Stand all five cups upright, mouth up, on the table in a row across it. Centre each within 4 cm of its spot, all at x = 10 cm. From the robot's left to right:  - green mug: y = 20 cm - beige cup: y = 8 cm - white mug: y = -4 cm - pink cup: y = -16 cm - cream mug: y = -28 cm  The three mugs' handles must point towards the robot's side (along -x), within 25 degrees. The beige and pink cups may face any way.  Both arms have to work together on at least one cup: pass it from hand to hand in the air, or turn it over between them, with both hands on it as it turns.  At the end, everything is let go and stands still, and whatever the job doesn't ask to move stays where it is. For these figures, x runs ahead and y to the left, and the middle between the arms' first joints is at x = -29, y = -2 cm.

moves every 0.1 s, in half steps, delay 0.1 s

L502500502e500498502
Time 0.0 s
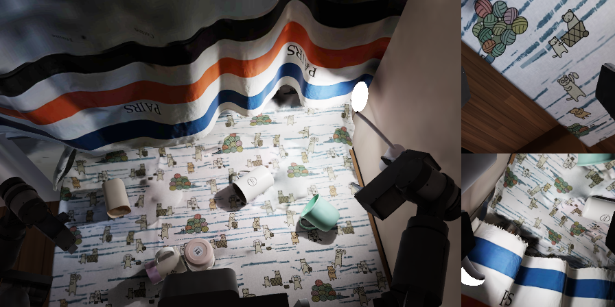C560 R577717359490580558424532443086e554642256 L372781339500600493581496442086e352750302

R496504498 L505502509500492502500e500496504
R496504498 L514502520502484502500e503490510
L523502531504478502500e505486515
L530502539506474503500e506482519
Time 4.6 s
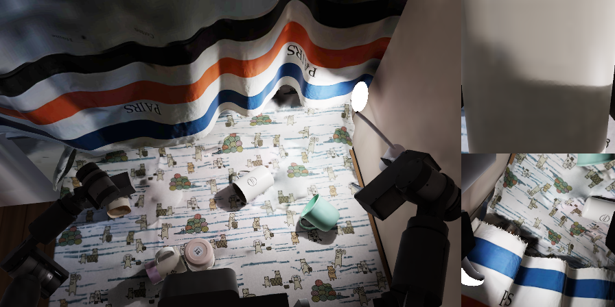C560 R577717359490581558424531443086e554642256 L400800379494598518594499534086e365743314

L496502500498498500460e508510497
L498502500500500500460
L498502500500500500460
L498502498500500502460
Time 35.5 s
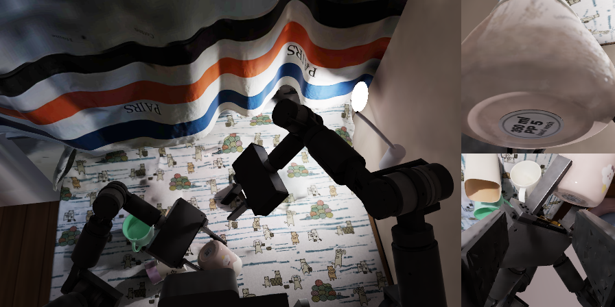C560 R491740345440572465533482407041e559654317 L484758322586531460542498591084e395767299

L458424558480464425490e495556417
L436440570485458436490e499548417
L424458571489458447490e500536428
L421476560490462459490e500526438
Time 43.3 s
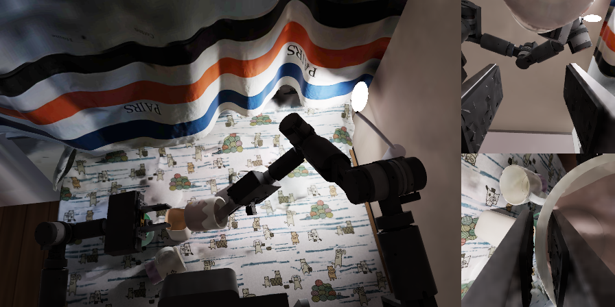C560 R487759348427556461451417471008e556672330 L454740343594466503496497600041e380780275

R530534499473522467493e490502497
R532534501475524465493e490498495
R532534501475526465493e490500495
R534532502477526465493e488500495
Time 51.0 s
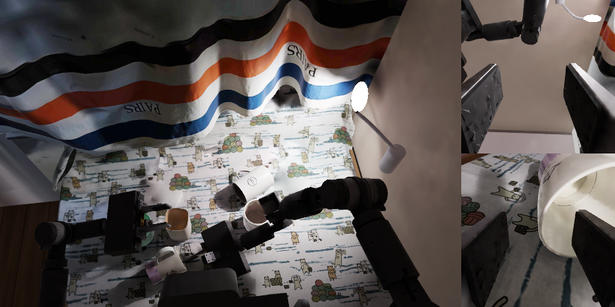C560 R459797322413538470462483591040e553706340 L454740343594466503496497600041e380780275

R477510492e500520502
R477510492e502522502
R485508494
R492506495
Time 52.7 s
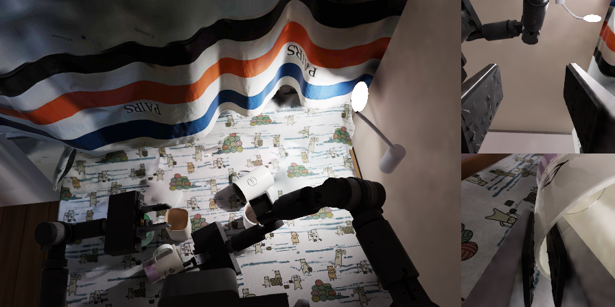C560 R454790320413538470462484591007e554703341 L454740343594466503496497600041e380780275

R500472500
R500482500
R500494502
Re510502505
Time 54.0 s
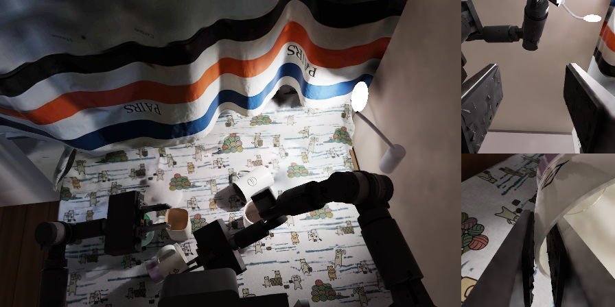C560 R462789320418547469451468581007e556691339 L454740343594466503496497600041e380780275

R579510512545474493495e502436480
R590508520547470489495e503430474
R602506527552470487495e503426468
R611502532552470487495e504424462
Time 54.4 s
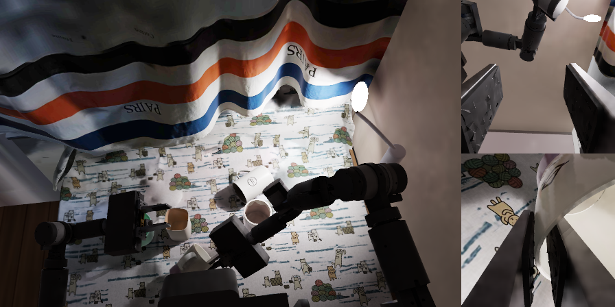C560 R480791323428563471434449555007e556679334 L454740343594466503496497600041e380780275

R617492538550470485495e505426456
R618486543550470485495e505426452
R616478542546472485495e505432448
R611472538542474484495e507438448
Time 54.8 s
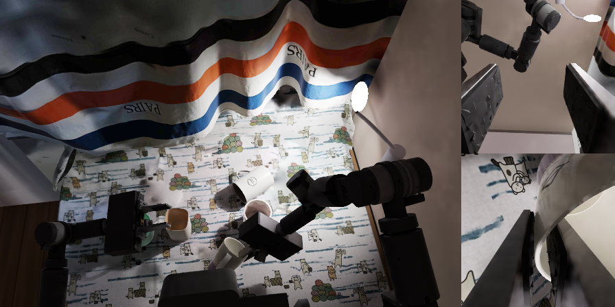C560 R506788332441579483419444517007e557664324 L454740343594466503496497600041e380780275

R603470533538476486495e507446448
R591468530533480487495e507454450
R578468526527484489495e507462454
R560472518521488492495e506470462
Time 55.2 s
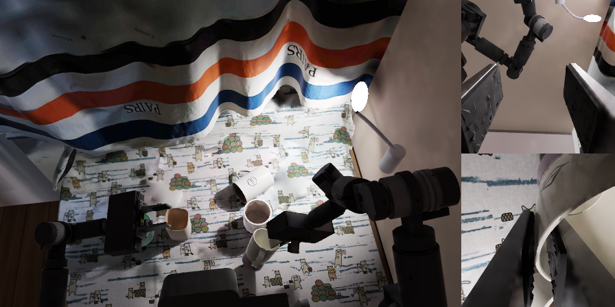C560 R526782338452587495413451489007e559654315 L454740343594466503496497600041e380780275

R543480511517492494495e503480472
R523488506508496497495e502488482
R510494503e501496494
hold
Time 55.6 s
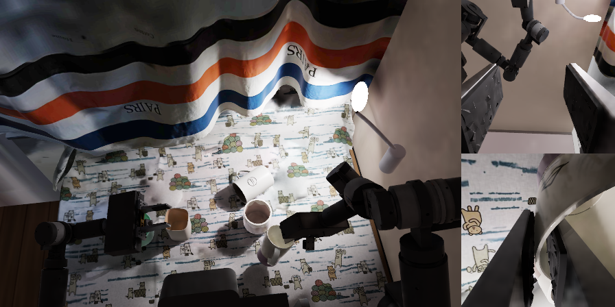C560 R533779339454589500413455482007e559650310 L454740343594466503496497600041e380780275

hold
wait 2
R508504519508494497495e496502502
R532512564526480487495e491508505
R557514609541468474495e485514510
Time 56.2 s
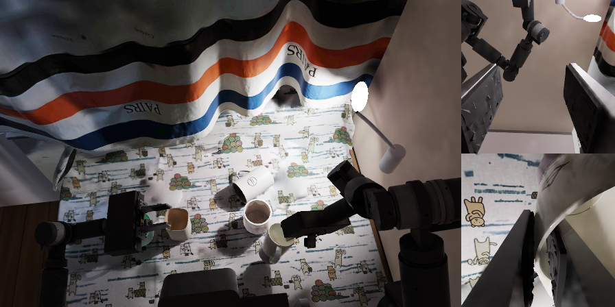C560 R536780345458590505413461472007e558651311 L454740343594466503496497600041e380780275

R567508630546460469495e481516512
R558498621541462470495e483516512
R538496578526476479495e489510507
R513498530509492491495e496504502
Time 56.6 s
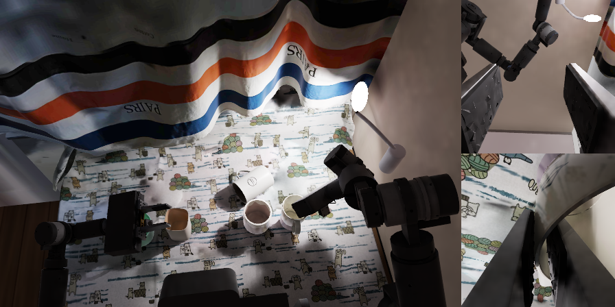C560 R548780369474594523419492442007e555654312 L454740343594466503496497600041e380780275

R502500504
hold
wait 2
R500512500
R500524502
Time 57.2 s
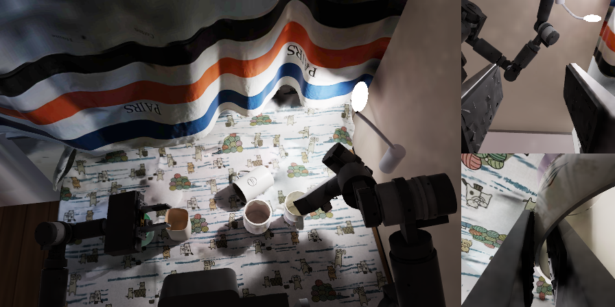C560 R548781370475594524419493441007e555654313 L454740343594466503496497600041e380780275

R500528502500500498495
R500518500
R500510500e515500510
R500510500e519500512
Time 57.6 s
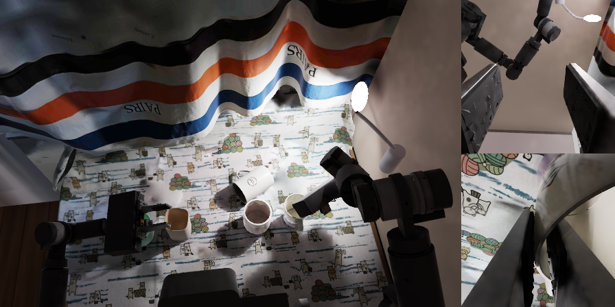C560 R548785370476594524419494441007e556656316 L454740343594466503496497600041e380780275

R502506500498502500535
R500502500498502500535
R500500500500500500518
hold
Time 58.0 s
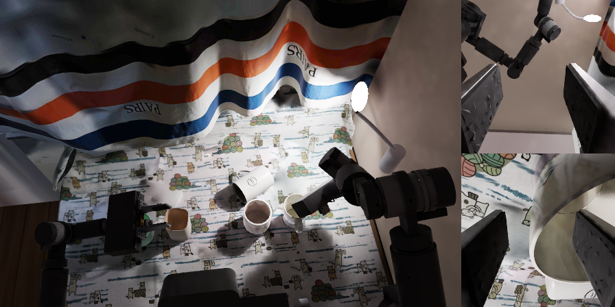C560 R548786370476594523419493442041e557656317 L454740343594466503496497600041e380780275

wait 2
R502490496
R505478494
R507474495
R507474495e514480483
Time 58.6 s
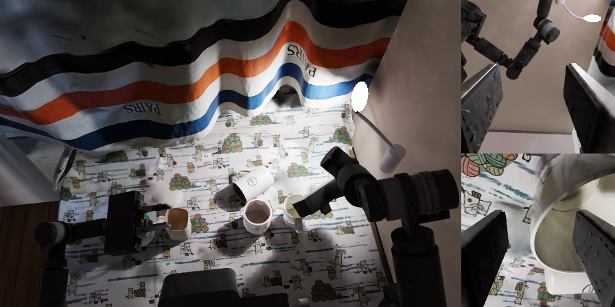C560 R549782369476594523419493442041e558654314 L454740343594466503496497600041e380780275

R507474495e516480482
R507474495
R507474493
R505478494
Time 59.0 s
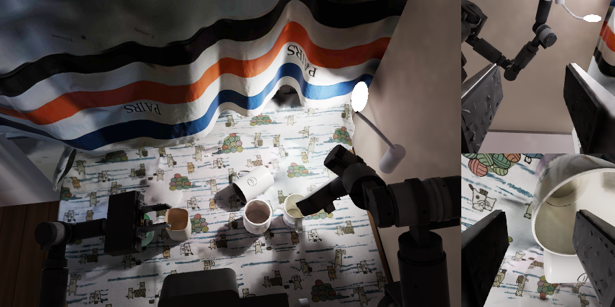C560 R550777368476594523419493442041e559651311 L454740343594466503496497600041e380780275

R504482496500500500540
R504482496500500500540
R502490498500500500521
R500496500500500500506e510496499
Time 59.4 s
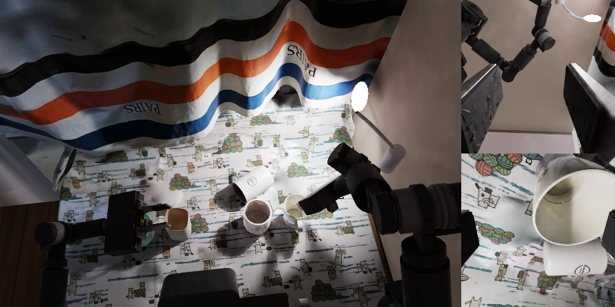C560 R551773367476594523419493442085e559649308 L454740343594466503496497600041e380780275

R500498498e510496501
hold
hold
hold
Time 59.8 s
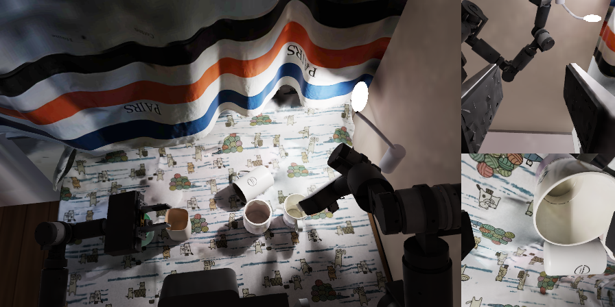C560 R551773367476594523419493442086e560648308 L454740343594466503496497600041e380780275

L506504503504500502500e501498506
L521514508511498509500e501496512
L537528516520494518500e500494520
L550540523529492527500e503490526
L557550530539492534500e504488535
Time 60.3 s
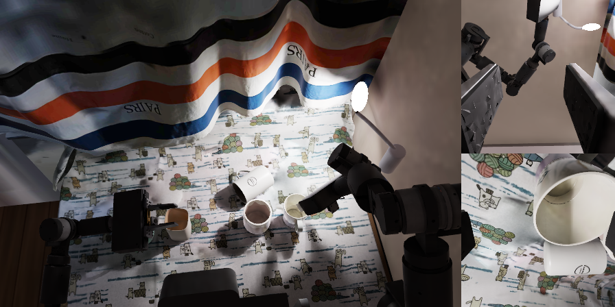C560 R551773367476594523419493442086e560648308 L462747346598479503493482598041e380779279

L559556536548490539500e504484539
L556558542556490544500e504482541
L551554550564492545500e505478545
L545544555570494544500e505476547
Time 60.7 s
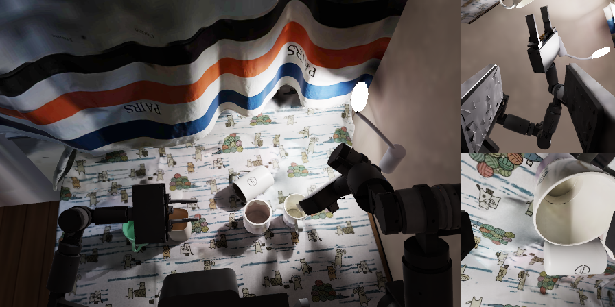C560 R551773367476594523419493442086e560648308 L474759355599509508499441580041e381775288

L536534558572496544500e508474543
L528520559572498542500e508474541
L522506557568500537500e506474537
L519496550561502533500e507476533
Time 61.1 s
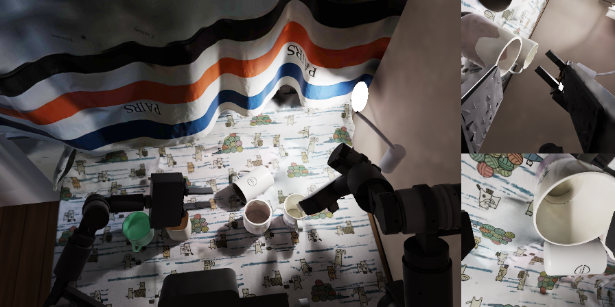C560 R551773367476594523419493442086e560648308 L481765368592532522522410538041e383770296

L514488542552502526500e507480527
L509488531538502518500e504486519
L506492517521502510500e503492510
L503496506508500503500e502496504
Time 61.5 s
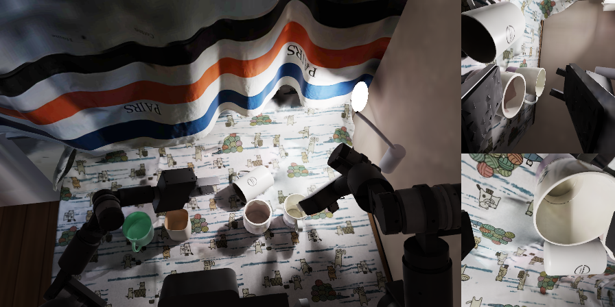C560 R551773367476594523419493442086e560648308 L483762374588537531536407511041e384767301

hold
hold
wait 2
L500506502506502505500e500498502
L501524512519502514500e500498502
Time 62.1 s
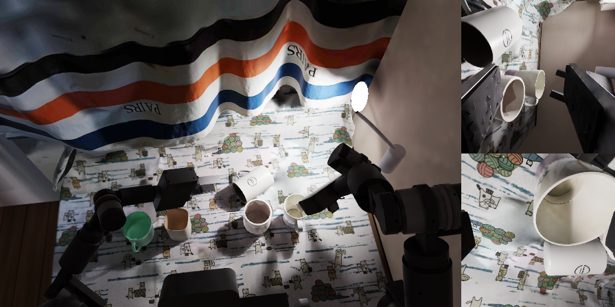C560 R551773367476594523419493442086e560648308 L483762375587537531537407508041e384766301

L502546522534504526500e500498502
L501560528548508539500e502498504
L501564532559514548500e502498504
L503564532569520553500e502498504
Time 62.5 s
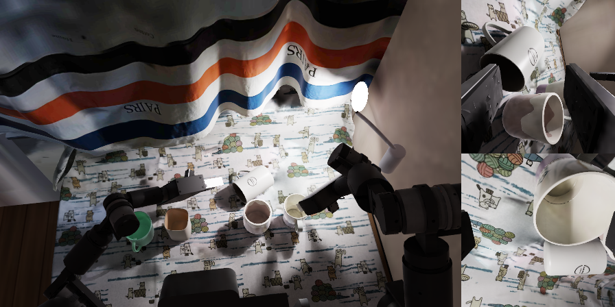C560 R551773367476594523419493442086e560648308 L484774381578547542560425473041e384766302

L505558527575526556500e500500502
L510548519574530558500e502500502
L517536512573532556500e504498502
L522526502567534551500e502500502
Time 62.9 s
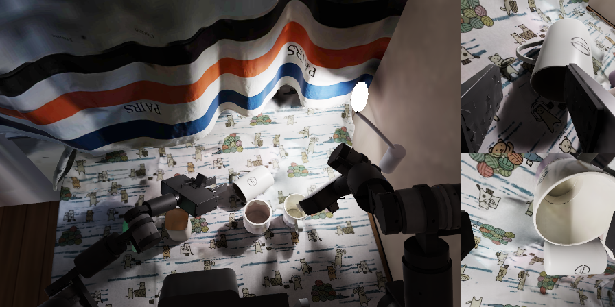C560 R551773367476594523419493442086e560648308 L486785386566551555570485430041e384766302

L523518496556530544500e502500502
L519512494543522533500e502500500
L513508495524514519500e500500500
L504504498507506507500e500500500
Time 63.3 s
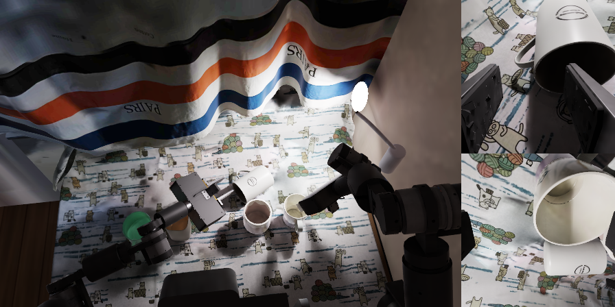C560 R551773367476594523419493442086e560648308 L490788385564548560555526421041e385766303

hold
hold
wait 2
L505508507
L511514511
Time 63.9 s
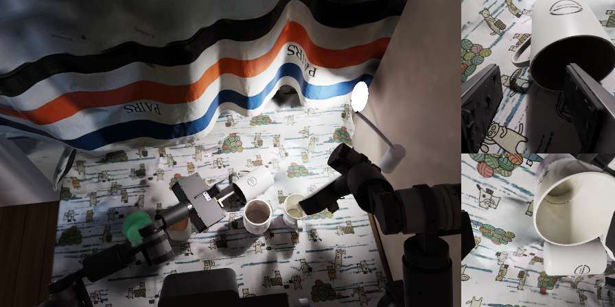C560 R551773367476594523419493442086e560648308 L491789385564549560555526420041e387766302

L515514514e538516484
L516514516e546520481
L521514514
L518512516
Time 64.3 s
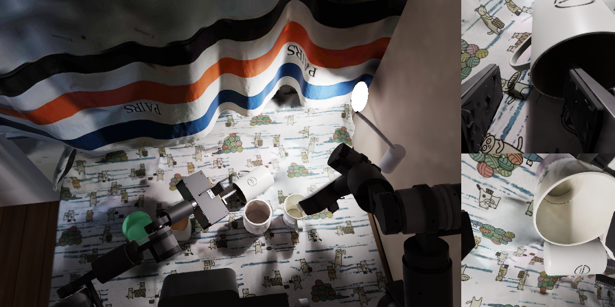C560 R551773367476594523419493442086e560648308 L494793389564549560555526420041e393768301

L518512516
L518512516e537502494
L516512516e537502492
L515510512
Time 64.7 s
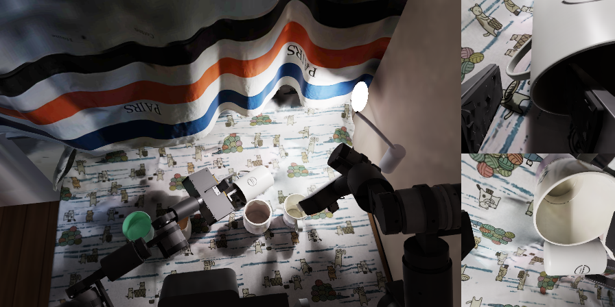C560 R551773367476594523419493442086e560648308 L498795392564548560555527421041e398767301

L511506509
L507504507
L504502504500498500460
L500500502500498500460
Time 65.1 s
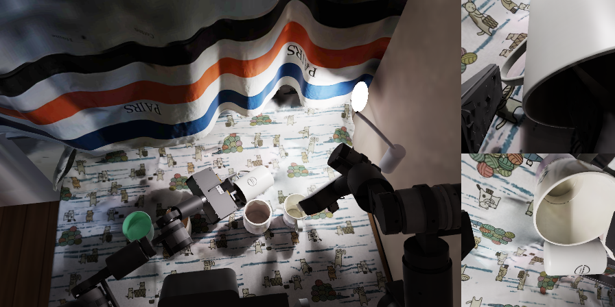C560 R551773367476594523419493442086e560648308 L500796394563548560555527421012e401767301

L500498500500500500485
L500500500500500500493
L500500500500500500493
L500500500500500500493
L500488500
L500476500
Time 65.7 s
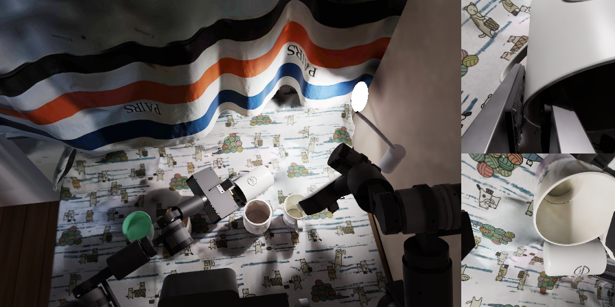C560 R551773367476594523419493442086e560648308 L499795394563549560555526421008e401767301

L500472500
L500472500
L500474500
L500474500
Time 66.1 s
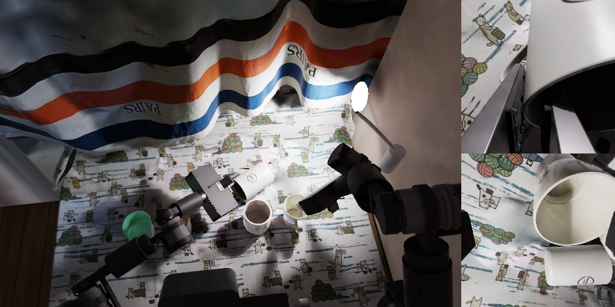C560 R551773367476594523419493442086e560648308 L499789394563548560555526421008e401765302

L502472500
L502472500
L500480500
L500492500
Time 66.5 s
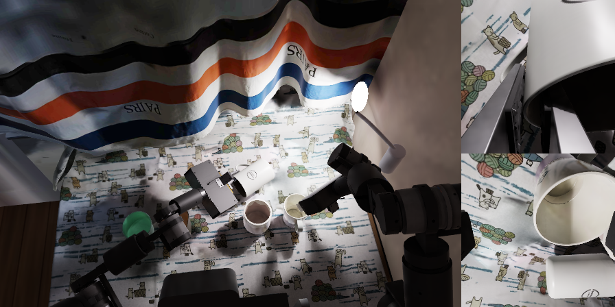C560 R551773367476594523419493442086e560648308 L499784394563549560555527421008e401764304

hold
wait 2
L500500500498500500493e500498502
L498502500492496497493e497494506
L496502500485492492493e497490512
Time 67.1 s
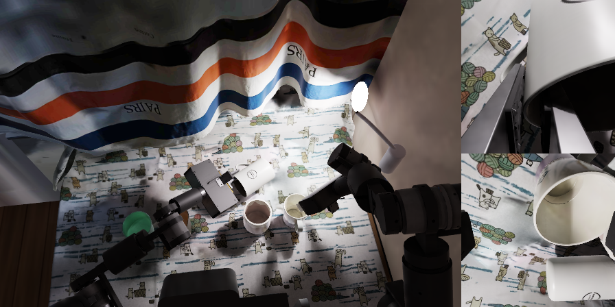C560 R551773367476594523419493442086e560648308 L499784394563549560557523421008e401763305

L496502498477490490493e496484516
L496504496471486487493e498480520
L495502493465482486493e498476522
L493502491461480486493e498470524
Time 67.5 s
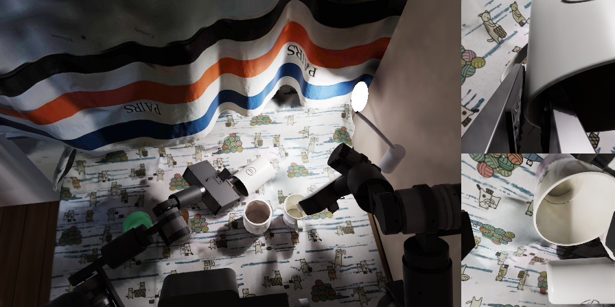C560 R551773367476594523419493442086e560648308 L498785393562556555566500425008e400759309

L491500489457478485493e495468526
L490498483455476485493e495464526
L490496479455474485493e493464525
L488496479453472489493e495460526
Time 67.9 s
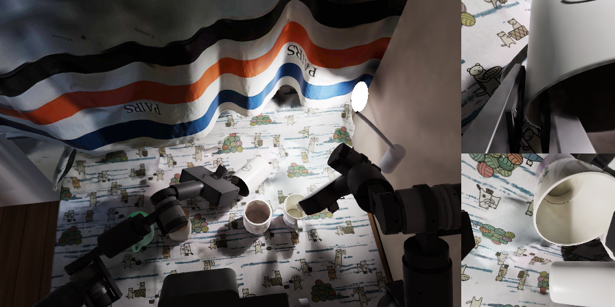C560 R551773367476594523419493442086e560648308 L497785389560566545577467445008e399752314

L489494475453472489493e497458526
L487490472457472491493e494460521
L485490470456472493493e496460520
L487486470460472496493e496462518
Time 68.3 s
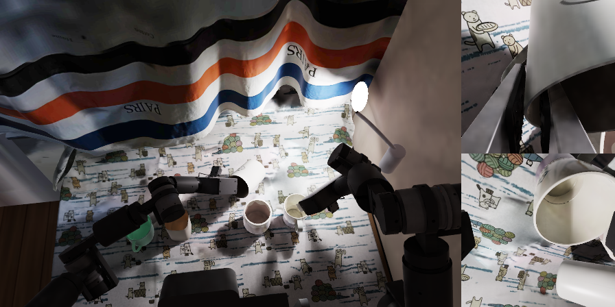C560 R551773367476594523419493442086e560648308 L494783382557576531582447479008e398743319

L487486470464474498493e496464516
L487486472468478499493e495468514
L489488475474480499493e495474512
L490490479478484500493e495480508
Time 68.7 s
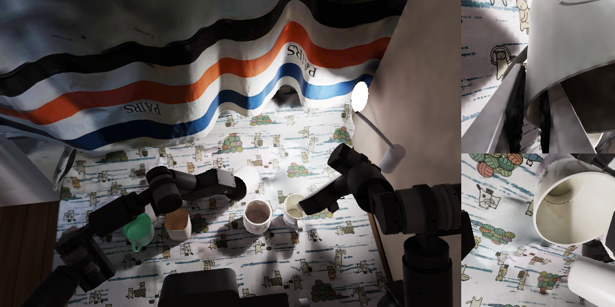C560 R551773367476594523419493442086e560648308 L491781376553582521583445509008e397736322

L492492485484488500493e497484506
L497494492492492499493e498492504
Le498498502
hold
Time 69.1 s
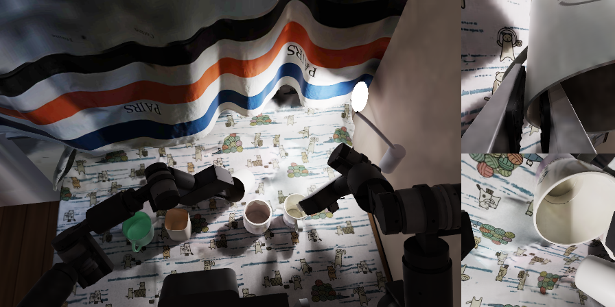C560 R551773367476594523419493442086e560648308 L490780374552584518582446518008e397734323

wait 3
L496502496496498502493e500496500
L493504485486490501493e500492502
L489506473474482501493e498488504
L484506462464474502493e497482506
